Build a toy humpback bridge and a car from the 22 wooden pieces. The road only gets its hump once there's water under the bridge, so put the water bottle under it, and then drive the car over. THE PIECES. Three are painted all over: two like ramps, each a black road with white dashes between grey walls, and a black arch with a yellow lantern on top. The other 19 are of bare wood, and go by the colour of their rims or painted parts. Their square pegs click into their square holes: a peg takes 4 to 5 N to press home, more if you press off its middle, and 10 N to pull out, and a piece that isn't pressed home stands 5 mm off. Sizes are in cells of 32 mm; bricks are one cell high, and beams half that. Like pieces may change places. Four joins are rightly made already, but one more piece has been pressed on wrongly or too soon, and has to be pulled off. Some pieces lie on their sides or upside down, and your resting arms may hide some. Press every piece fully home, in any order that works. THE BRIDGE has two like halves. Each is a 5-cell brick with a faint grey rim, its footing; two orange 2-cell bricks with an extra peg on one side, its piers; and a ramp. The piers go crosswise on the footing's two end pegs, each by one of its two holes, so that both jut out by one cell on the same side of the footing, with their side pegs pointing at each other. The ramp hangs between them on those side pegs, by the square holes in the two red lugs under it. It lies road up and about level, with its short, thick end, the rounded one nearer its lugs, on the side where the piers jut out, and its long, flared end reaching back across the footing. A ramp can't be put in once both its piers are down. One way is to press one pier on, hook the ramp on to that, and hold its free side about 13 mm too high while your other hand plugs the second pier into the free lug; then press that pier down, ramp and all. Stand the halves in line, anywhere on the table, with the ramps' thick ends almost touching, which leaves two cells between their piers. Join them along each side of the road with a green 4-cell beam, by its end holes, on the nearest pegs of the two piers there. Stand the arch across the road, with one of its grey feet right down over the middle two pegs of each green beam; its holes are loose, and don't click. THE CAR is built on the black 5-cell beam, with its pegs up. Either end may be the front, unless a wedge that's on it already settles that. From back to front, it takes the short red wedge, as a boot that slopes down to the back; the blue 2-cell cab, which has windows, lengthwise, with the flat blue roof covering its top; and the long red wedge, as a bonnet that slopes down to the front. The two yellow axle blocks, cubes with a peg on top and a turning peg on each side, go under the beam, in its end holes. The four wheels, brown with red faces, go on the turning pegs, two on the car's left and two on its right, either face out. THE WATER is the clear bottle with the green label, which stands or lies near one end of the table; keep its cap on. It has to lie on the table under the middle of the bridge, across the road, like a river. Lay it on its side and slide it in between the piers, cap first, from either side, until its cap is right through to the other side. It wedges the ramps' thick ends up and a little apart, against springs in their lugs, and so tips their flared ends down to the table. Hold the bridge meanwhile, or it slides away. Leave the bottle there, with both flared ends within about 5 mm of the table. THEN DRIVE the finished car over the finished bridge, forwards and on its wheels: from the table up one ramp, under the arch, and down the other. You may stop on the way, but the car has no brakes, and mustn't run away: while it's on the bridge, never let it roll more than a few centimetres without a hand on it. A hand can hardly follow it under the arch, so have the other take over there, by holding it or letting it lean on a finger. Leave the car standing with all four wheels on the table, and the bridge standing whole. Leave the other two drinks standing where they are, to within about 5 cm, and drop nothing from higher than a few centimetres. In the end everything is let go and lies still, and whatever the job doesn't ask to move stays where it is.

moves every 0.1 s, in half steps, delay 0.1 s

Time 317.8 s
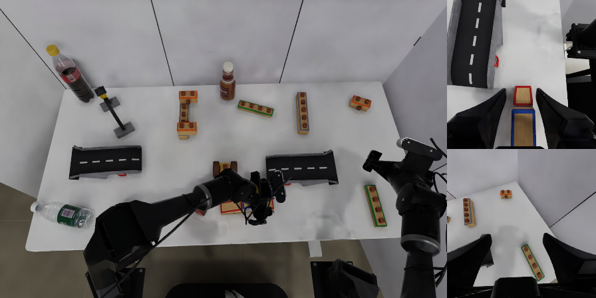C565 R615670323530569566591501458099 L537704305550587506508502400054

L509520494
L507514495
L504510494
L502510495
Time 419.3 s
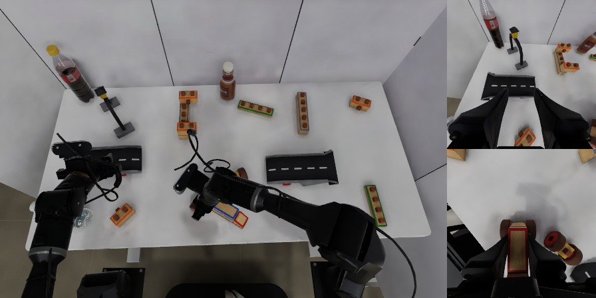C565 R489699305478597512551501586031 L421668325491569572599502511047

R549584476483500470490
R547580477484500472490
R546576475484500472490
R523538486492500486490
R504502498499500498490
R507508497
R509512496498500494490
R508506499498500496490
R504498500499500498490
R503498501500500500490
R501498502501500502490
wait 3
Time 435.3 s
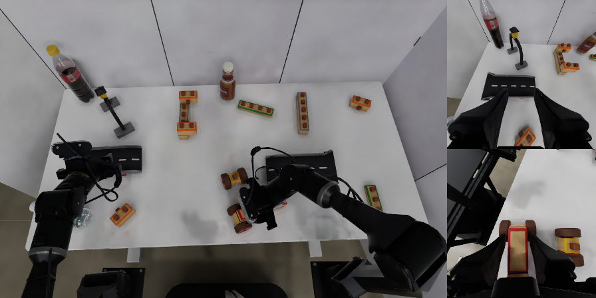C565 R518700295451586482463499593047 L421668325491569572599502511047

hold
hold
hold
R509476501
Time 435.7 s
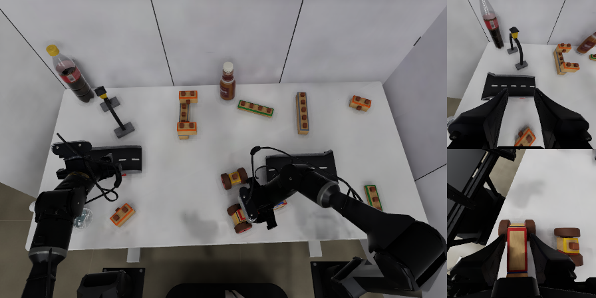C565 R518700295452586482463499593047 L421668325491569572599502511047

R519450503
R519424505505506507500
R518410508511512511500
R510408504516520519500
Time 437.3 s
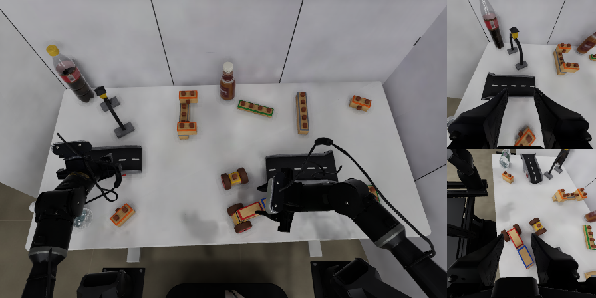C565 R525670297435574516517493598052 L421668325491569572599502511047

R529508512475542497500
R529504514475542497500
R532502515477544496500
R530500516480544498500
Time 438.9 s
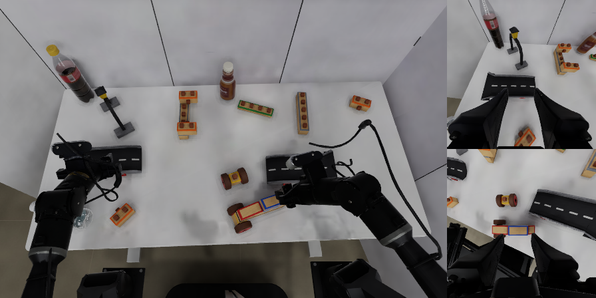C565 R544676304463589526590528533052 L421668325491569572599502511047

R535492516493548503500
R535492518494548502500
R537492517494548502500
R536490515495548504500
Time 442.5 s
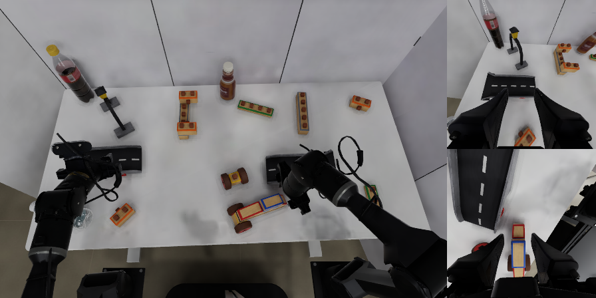C565 R548694306499600501537501407052 L421668325491569572599502511047

R479512496495500504500
R479512496495500504500
R478510494495500504500
R483508496
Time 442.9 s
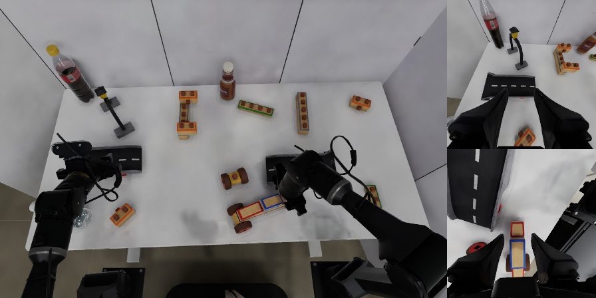C565 R546696305499600497537498407052 L421668325491569572599502511047

R487504499
R490502502
R490500502
R490500502
R490500502
R492500501
R492500501
R494500500
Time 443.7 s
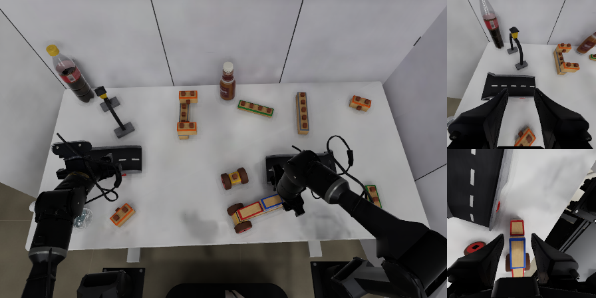C565 R545697304498600496537497407052 L421668325491569572599502511047

R494500500
R494500500
R496500500
hold
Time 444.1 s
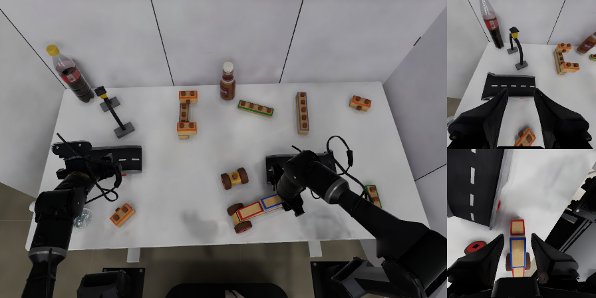C565 R544697304497600496537497407052 L421668325491569572599502511047

hold
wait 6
R499520498504502500500
R501536497506502500500
R503540497506502498500
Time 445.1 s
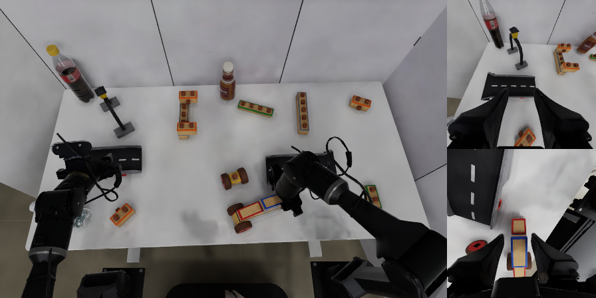C565 R543698304496600498536499407052 L421668325491569572599502511047

R505536496
R506534500
R508532499
R510524498
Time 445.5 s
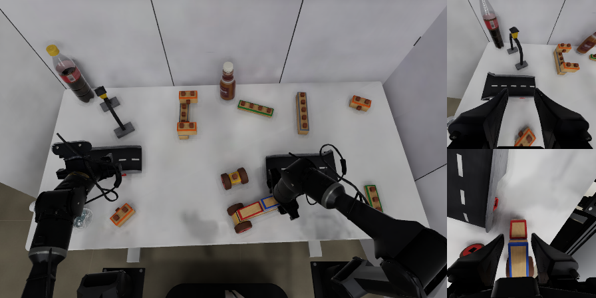C565 R542703304495600500535501406052 L421668325491569572599502511047

R510522498
R510522498
R510524498
R510526498
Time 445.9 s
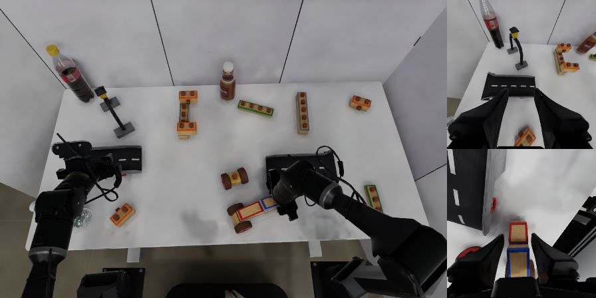C565 R542706304495600500535502406052 L421668325491569572599502511047

R510522498
R510516498
R510510498
R511508495
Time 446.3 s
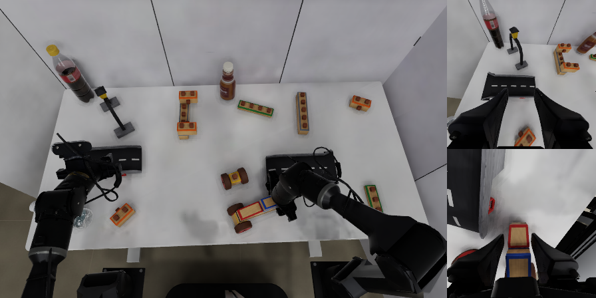C565 R542708304495600500535502406052 L421668325491569572599502511047

R511508495
R511508495
R509508496
R509508496
R508506499
R508506499
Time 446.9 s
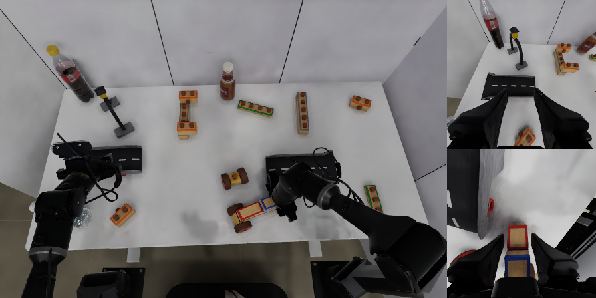C565 R543708304496600500535501406052 L421668325491569572599502511047

R508506499
R507506497
R508504499
R508504499
R506504500
R506504500
R506504500
R506504500
R506504500
R506504498
R506502498
R504502498
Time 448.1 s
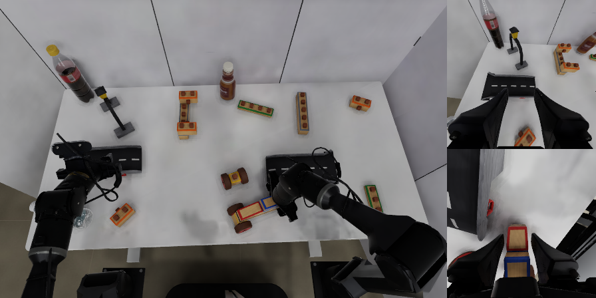C565 R543708304497600500535501407052 L421668325491569572599502511047

hold
R502502499500498500467
R502502499500498500467
R502500499500500500481
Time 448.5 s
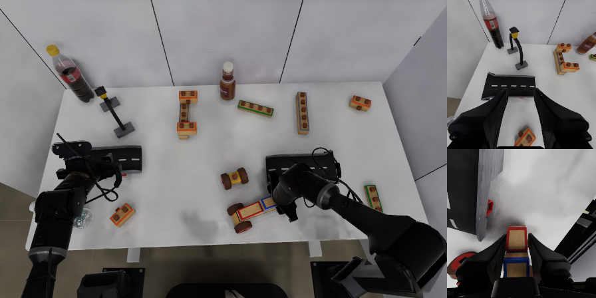C565 R543709304497600500536501407035 L421668325491569572599502511047

R502500499500500500489
R502500499500500500489
R502502499500500500489
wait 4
R501476497499498498490
R499450498497498499490
R491448506502482499490
R482452514506468500490
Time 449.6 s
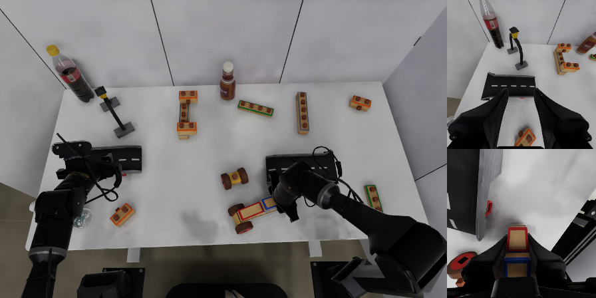C565 R544707303498600498536499407031 L421668325491569572599502511047

R473464518511456500490
R469468519511452500490
R466472518511450500490
R466474518511450500490
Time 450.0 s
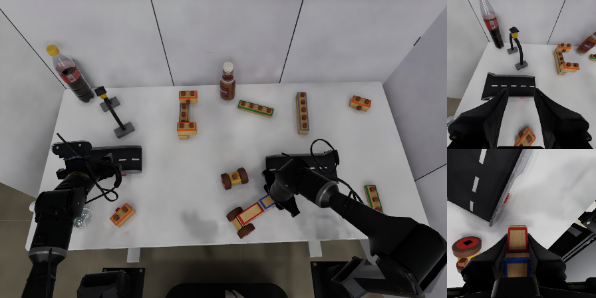C565 R541703305499600502556502417031 L421668325491569572599502511047

R466474518513450499490
R466474518513450499490
R464472517513450499490
R462472518513450499490
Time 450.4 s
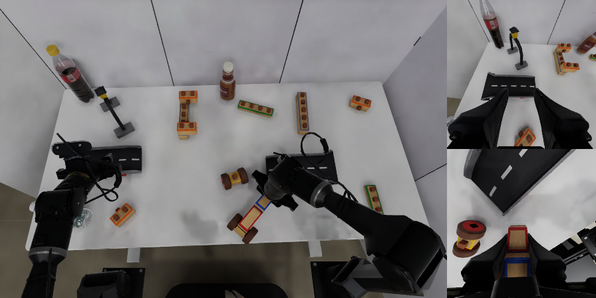C565 R536701307499600506576505436031 L421668325491569572599502511047

R461472516512450497490
R461472516512450497490
R462472513512450497490
R462470513514450497490
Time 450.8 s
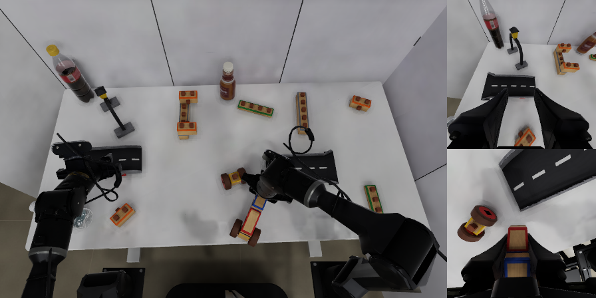C565 R531699309498599511591506459031 L421668325491569572599502511047

R461470511514450497490
R461470511514450497490
R461470511514450497490
R461470511513450495490
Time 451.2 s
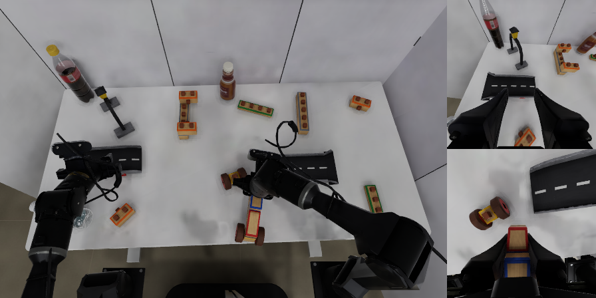C565 R526697310497599516599505486031 L421668325491569572599502511047

R461468510513454495490
R464470508512458497490
R472472505510468498490
R476476505510472498490
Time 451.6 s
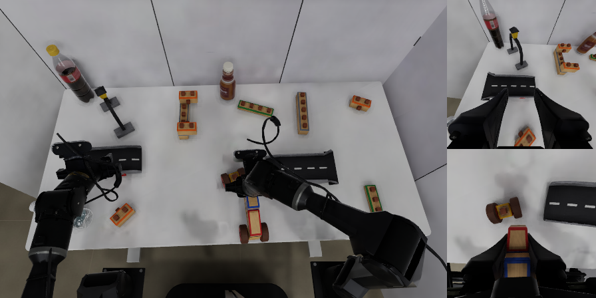C565 R521695311495598520599503511031 L421668325491569572599502511047

R476476505508474499490
R477474507508476499490
R481476506506482500490
R483476505506484500490
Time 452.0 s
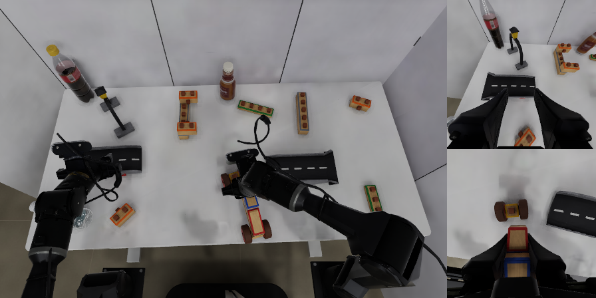C565 R519694312494597522597500524031 L421668325491569572599502511047

R481476506506482500490
R484478504506486500490
R489480505504492500490
R493482505
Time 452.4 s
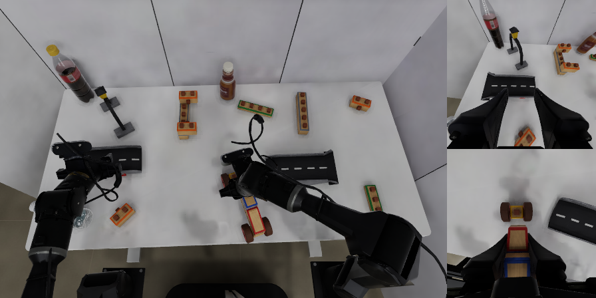C565 R517693312494597523595499532031 L421668325491569572599502511047

R493482505
R493482505
R493482505
R493482505
R493482505
R494484502
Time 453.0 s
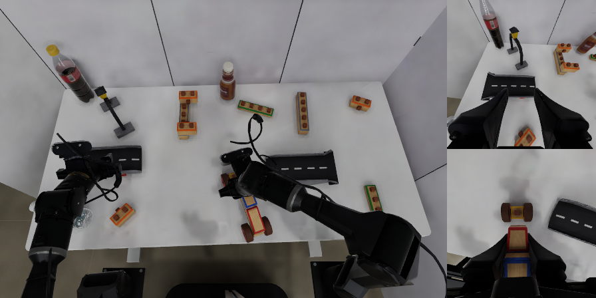C565 R516692312493597524595499532031 L421668325491569572599502511047

R498490501
R498492501
R498492501
R498492501
R498492501
R498492501
R498494501
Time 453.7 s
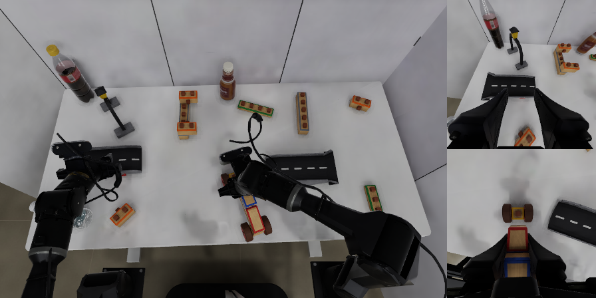C565 R516691312493597524595499532031 L421668325491569572599502511047

R500494500
R500496500
hold
R500496500
R500496500
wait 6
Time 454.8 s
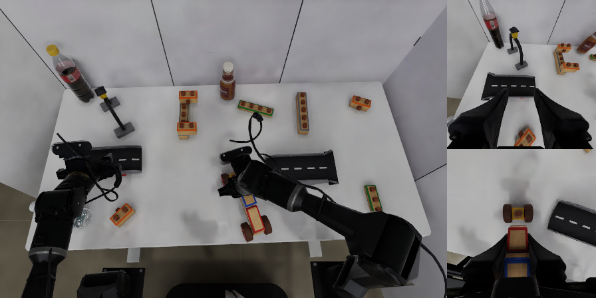C565 R516691312493597524595499533031 L421668325491569572599502511047

hold
R496502512
R493502525
R490506534
R490512539
R491514536
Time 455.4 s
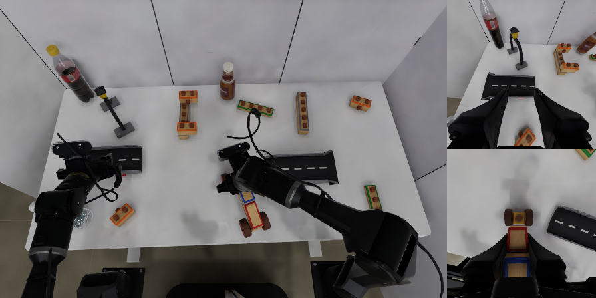C565 R514690316492596525594499534031 L421668325491569572599502511047

R491514532495502498490
R495512524493502499490
R497516514494504500490
R499518507496504500490
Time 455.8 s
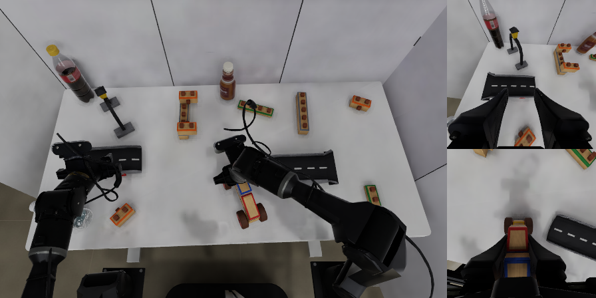C565 R513690321493596526594498534031 L421668325491569572599502511047

R499520503
R501520502
R501520502
R501522502
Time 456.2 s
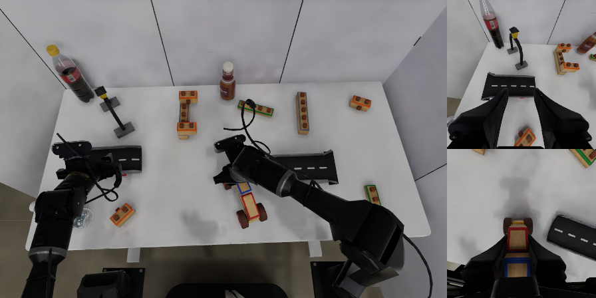C565 R513691321493597525594498534031 L421668325491569572599502511047

R501524502
R503524501
R503524501
R503524501
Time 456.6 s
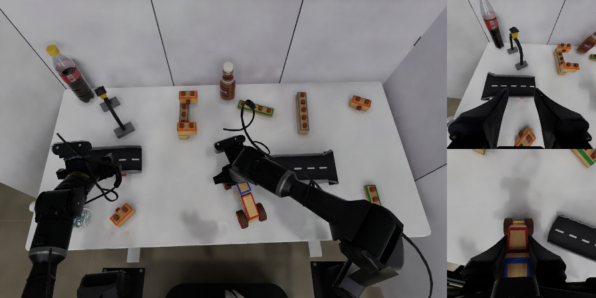C565 R513692321493597525594498534031 L421668325491569572599502511047

R503522501
R503522501
R503520501
R503520501
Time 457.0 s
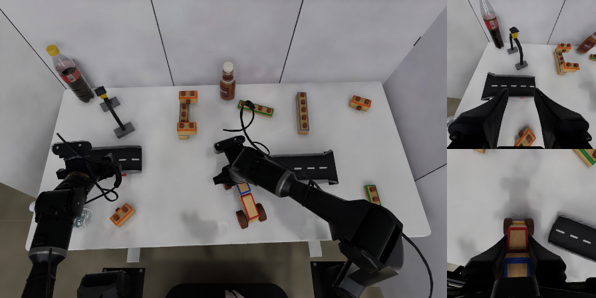C565 R512693321493597525594498535031 L421668325491569572599502511047

R504520500
R504520500
R503516501
R503512501
R503510501
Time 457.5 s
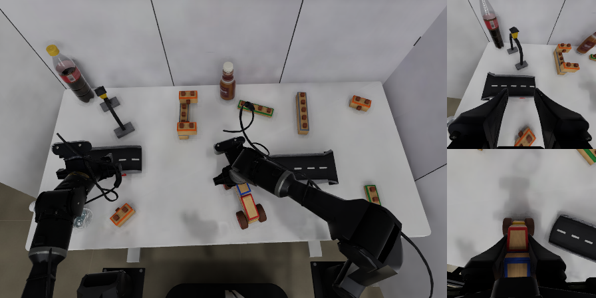C565 R513694321493597524594498534031 L421668325491569572599502511047

R503510501
R503510501
R503510501
R503508501
R500506500
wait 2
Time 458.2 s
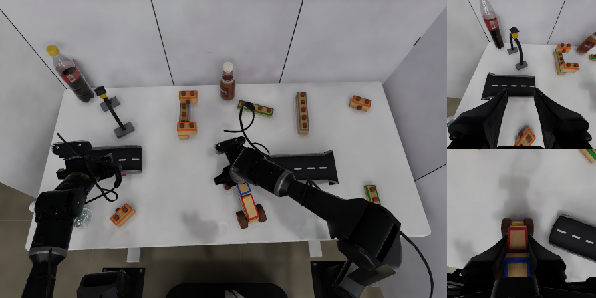C565 R513695321494597524594498533031 L421668325491569572599502511047

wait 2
R498500496
R498502494
R498502494
R496504495
R497502497
R497504497
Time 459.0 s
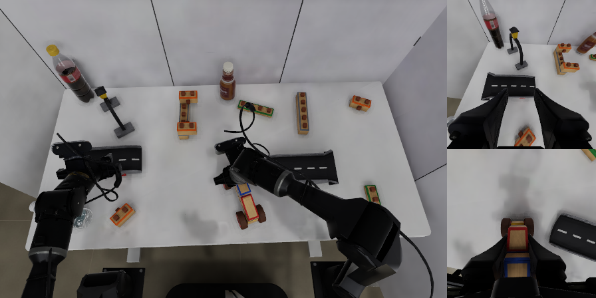C565 R513696321494597524595498532031 L421668325491569572599502511047

R498502496
R498502496
hold
hold
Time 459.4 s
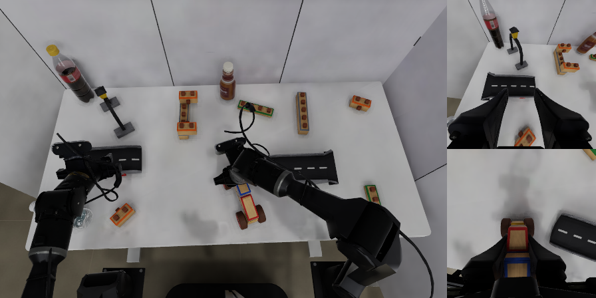C565 R513696321494597524595498532031 L421668325491569572599502511047

hold
hold
R497500497
R495500493
R496500495
R496500495
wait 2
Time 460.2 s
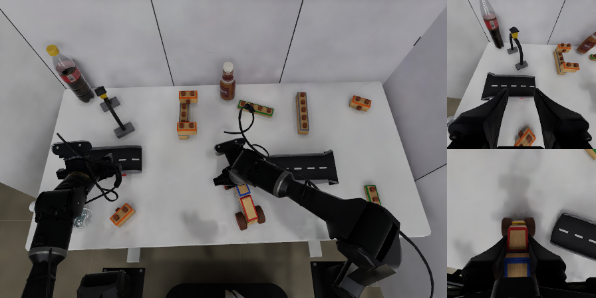C565 R513696321494597524595498532031 L421668325491569572599502511047

hold
hold
R500500500
R502500504
hold
hold
hold
hold
hold
hold
R503498503
R504496505
R504496505
R503496503
R501496502
R501498502
hold
R501496502
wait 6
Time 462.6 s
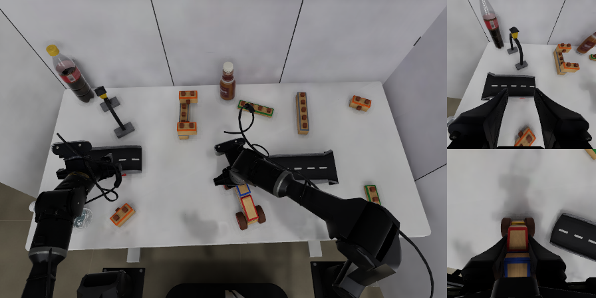C565 R513696321494597524595498533031 L421668325491569572599502511047

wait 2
R500500500
R500502500
R501504502
R501506502
R500506500
R500508500
R500512500
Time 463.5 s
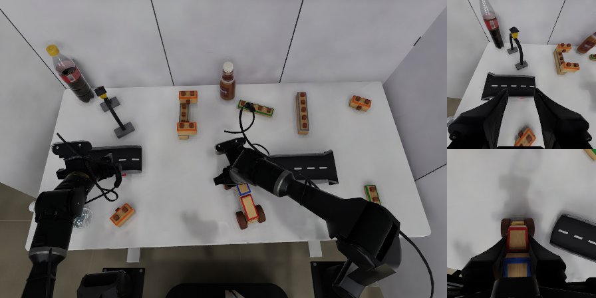C565 R513696321493597524595499532031 L421668325491569572599502510047

R501514497
R503514497
R503516497
R503514497
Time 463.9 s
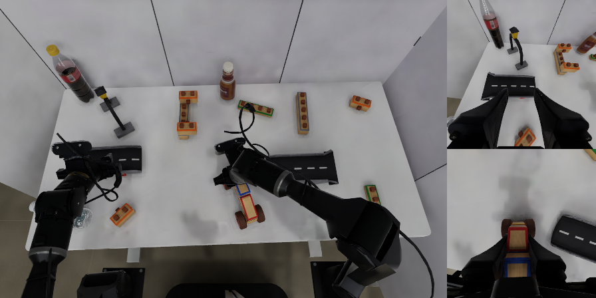C565 R513697322493597524595499533031 L421668325491569572599502510047

R504512498
R504512498
R503512497
R503512497
R503512497
R503512497
R503512497
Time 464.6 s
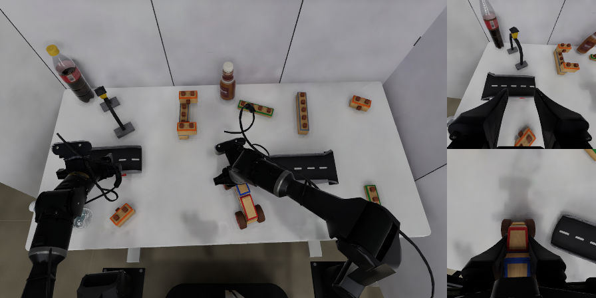C565 R513697322493597524595499533031 L421668325491569572599502511047

R503510497
R502506499
hold
hold
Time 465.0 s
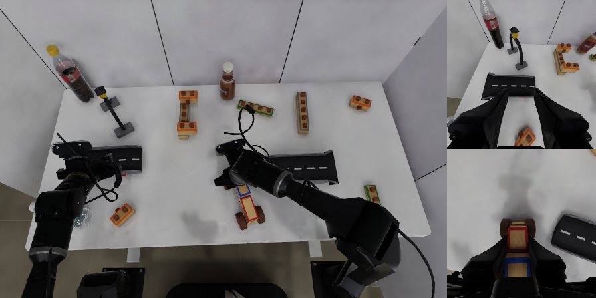C565 R513698321493597524594499533031 L421668325491569572599502511047

hold
R503508497498500496490
R506514493496500495490
R508518493496500495490
R509520490495500493490
R511522489495500493490
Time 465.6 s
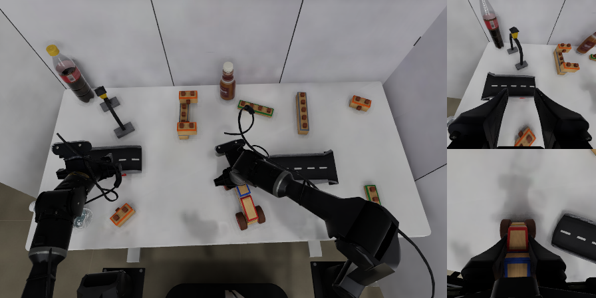C565 R513698321493597523594499533031 L421668325491569572599502511047

R511524489493500492490
R511522489494500491490
R511520489494500491490
R511520489495500493490
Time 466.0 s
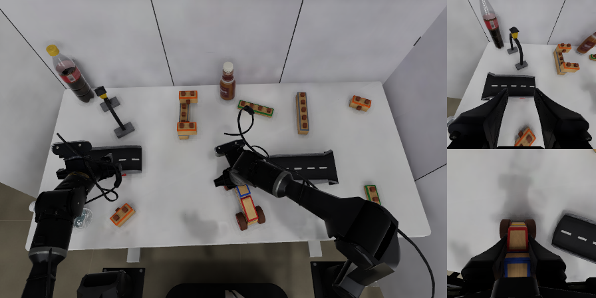C565 R513699321493597523594498533031 L421668325491569572599502511047

R511520491495500493490
R517532484491500489490
R522544480487502484490
R528556473484502481490
R531562470481500480490
R531562470483500479490
R531560470484502481490
R517532484491500489490
R503502497499500498490
R504508494
R506512493
R507504495498500496490
R504496498499500498490
R502496499502498499490
R498498501503498501490
hold
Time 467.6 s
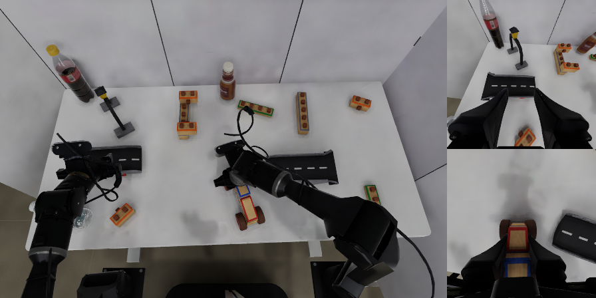C565 R513699321493597523594499533031 L421668325491569572599502510047

hold
hold
hold
hold
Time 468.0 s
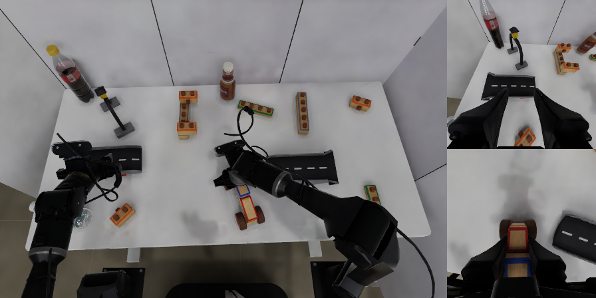C565 R513699321493597524594499533031 L421668325491569572599502510047

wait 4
R502492499
R504484498
R504476498
R502470499
R498472501
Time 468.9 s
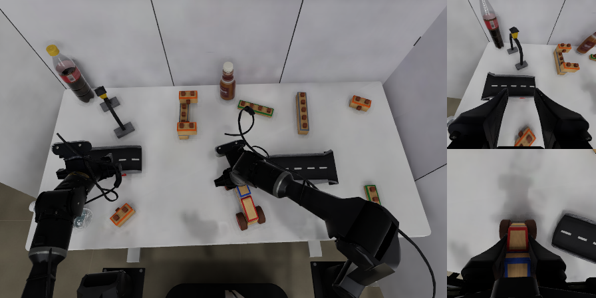C565 R513699321494597523594498533031 L421668325491569572599502510047

R494476502
R493480503
R493482503
R493482503
R493482503
R493482503
R493482503
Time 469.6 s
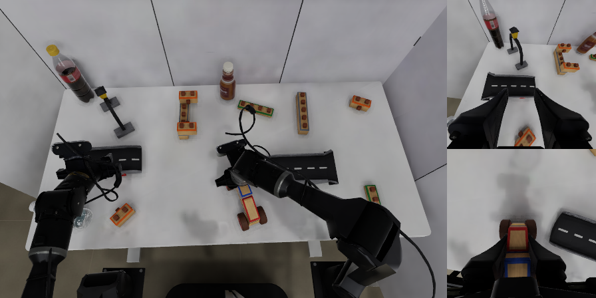C565 R514698321495597523595497532031 L421668325491569572599502510047

R493486503
R494492500
R497496499
R497498499
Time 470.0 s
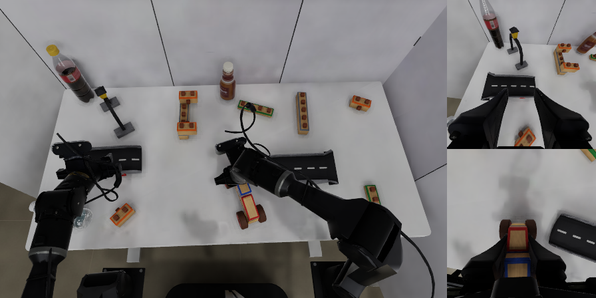C565 R513696321494597524594498533031 L421668325491569572599502510047

hold
hold
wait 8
R499474498
R499448498
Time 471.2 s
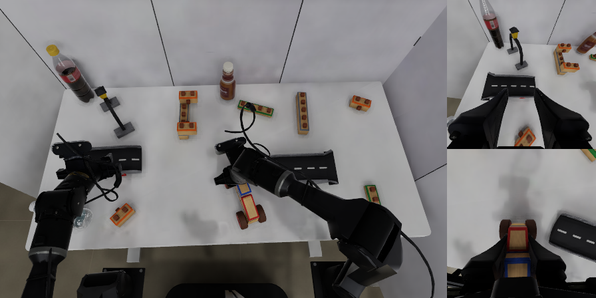C565 R513695321493597524594498533031 L421668325491569572599502510047

R513418484506498509490
R530402468510496515490
R546398453517496521490
R555404443519494525490
